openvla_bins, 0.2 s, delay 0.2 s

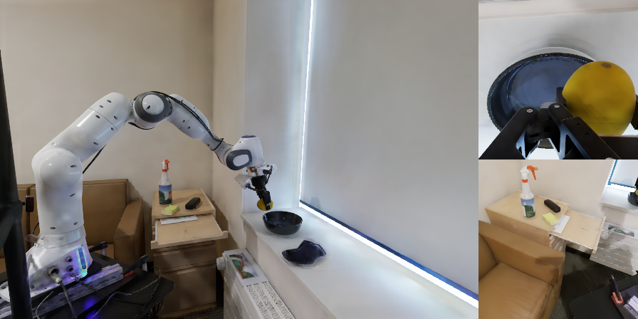R 125 220 1124, 24 93 27, -26 -21 94, 59. Camera 542, 2 -99 -14

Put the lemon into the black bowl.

144 140 123 128 128 128 54
